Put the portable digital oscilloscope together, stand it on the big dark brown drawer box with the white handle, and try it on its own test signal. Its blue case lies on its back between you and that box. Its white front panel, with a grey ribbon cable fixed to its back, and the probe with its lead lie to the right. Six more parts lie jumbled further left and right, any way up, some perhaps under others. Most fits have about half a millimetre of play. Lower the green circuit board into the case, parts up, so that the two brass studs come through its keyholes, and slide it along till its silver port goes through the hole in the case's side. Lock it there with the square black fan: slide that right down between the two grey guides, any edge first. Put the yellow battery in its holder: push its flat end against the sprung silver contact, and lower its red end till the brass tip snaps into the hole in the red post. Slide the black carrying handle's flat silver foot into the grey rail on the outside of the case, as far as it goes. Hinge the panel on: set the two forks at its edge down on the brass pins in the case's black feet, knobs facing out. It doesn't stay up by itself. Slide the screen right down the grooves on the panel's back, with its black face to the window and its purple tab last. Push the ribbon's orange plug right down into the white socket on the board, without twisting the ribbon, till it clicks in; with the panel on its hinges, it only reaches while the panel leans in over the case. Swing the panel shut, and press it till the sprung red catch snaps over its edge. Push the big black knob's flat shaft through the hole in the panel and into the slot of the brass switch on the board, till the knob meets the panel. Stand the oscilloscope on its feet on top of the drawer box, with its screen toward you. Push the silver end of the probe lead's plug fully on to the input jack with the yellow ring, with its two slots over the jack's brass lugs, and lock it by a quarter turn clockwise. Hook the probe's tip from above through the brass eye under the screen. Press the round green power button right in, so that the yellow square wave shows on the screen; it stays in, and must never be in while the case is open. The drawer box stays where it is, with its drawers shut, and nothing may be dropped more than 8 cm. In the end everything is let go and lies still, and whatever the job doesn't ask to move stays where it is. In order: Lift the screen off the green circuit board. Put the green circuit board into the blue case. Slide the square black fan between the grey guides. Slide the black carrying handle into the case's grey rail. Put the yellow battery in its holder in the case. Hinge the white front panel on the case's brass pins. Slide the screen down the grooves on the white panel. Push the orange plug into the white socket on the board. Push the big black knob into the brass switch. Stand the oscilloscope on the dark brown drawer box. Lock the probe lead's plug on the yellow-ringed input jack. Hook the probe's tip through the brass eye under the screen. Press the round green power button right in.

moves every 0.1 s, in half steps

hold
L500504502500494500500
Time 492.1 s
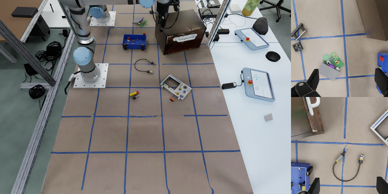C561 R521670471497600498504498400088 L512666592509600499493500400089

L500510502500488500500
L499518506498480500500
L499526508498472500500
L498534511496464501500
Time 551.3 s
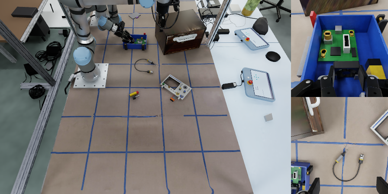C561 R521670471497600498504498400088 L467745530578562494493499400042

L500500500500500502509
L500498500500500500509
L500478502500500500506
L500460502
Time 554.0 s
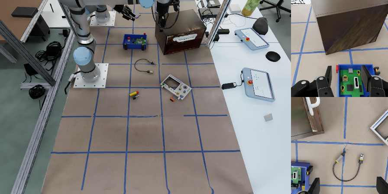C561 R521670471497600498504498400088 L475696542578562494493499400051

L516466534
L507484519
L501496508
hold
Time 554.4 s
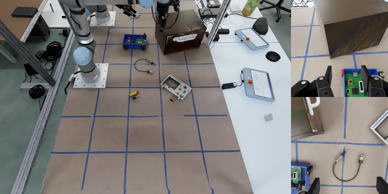C561 R521670471497600498504498400088 L476692546578562494493499400051

L497506496
L497508492
L497506492
L499506494
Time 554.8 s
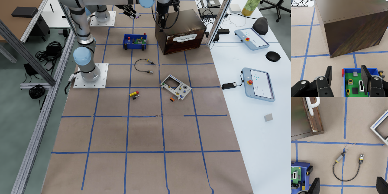C561 R521670471497600498504498400088 L476692546578562494493500400051

L499502496
hold
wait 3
L504498501
L515504506505502503500
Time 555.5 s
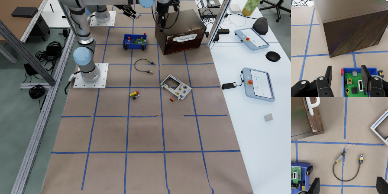C561 R521670471497600498504498400088 L476693545578562494493500400051

L532510511511502506500
L554520520520504511500
L573532529529508518500
L596542541536510523500
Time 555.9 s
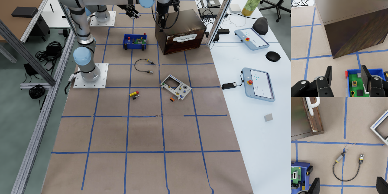C561 R521670471497600498504498400088 L482694547576565498491506401051

L614552555543514530500
L629560573546516535500
L640568591547518543500
L649574612546522549500
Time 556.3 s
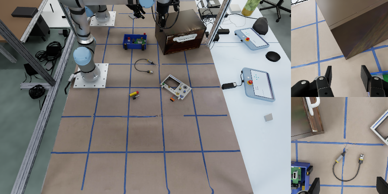C561 R521670471497600498504498400088 L497701555566575506483523404051

L653580632545524554500
L652584652540528558500
L647586671534530561500
L637588689528532562500
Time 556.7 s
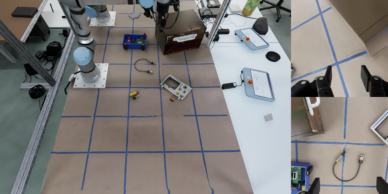C561 R521670471497600498504498400088 L515710572548586515466534412051

L625586703520532564500
L613586713512534563500
L598582721504534562500
L580578724495534559500
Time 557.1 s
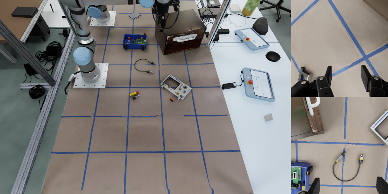C561 R521670471497600498504498400088 L530720597526595516446528420051

L564574725488532555500
L547568719484530549500
L533562709479528544500
L521556697477526536500
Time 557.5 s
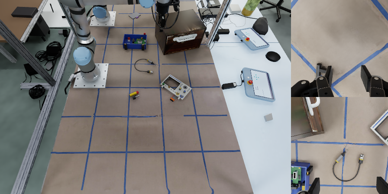C561 R521670471497600498504498400088 L537728623507599508432511427051

L511550681476524530500
L503542659475520524500
L497536634479516520500
L495528608482512515500
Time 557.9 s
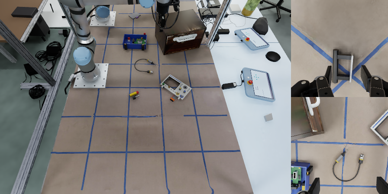C561 R521670471497600498504498400088 L538733643496600499426496433051

L494520578485508510500
L496514549491506507500
L496510527495504505500
L498506512
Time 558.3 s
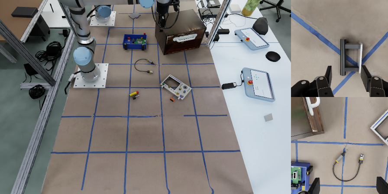C561 R521670471497600498504498400088 L537735650493600494424491436051

L499506506
L498504502
L498504500
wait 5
R500504502502498500500
R502516510504492499500
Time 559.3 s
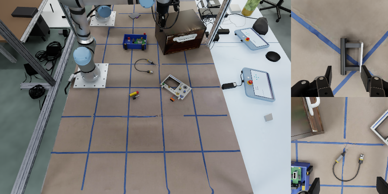C561 R521670471497600498504498400088 L537736651492600494424490436051

R505534521508484499500
R507558533514472498500
R508582549520460497500
R506604564526450496500
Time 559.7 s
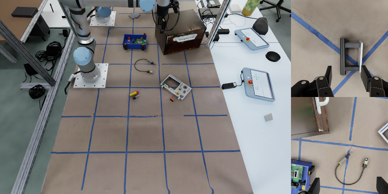C561 R522676474498600503514503401088 L537736651492599494424490436051

R502622577531438493500
R497634585535430488500
R489644595538424484500
R480648600541418479500
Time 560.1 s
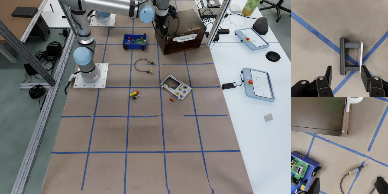C561 R522691484499599517541515410088 L537736651492599494424490436051

R468648604543414475500
R456646606544412471500
R446638606543412465500
R435628603542414461500
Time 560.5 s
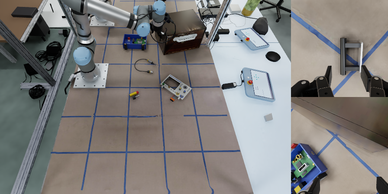C561 R517709497501594534572523434088 L537736651492599494424490436051

R427614601542418459500
R420600594540422457500
R417586588537428456500
R417572578536434458500
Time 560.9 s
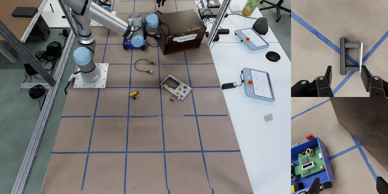C561 R508721508503586550592517465088 L537736651492600494424490436051

R420558569532442458500
R428546558527452463500
R440534546522462470500
R454522532517472477500
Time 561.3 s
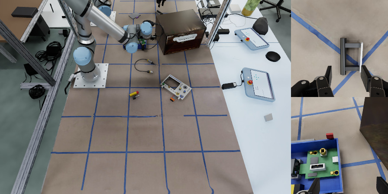C561 R500727515504579561599505487088 L537736651492600494424490436051

R471514521510482486500
R482508513507490493500
R491504506503496495500
R494502503
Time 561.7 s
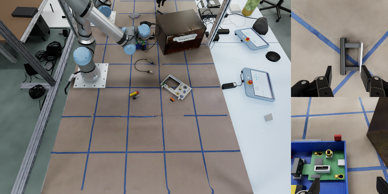C561 R497728517504577564600500493088 L537736651492600494424490436051

hold
hold
hold
hold
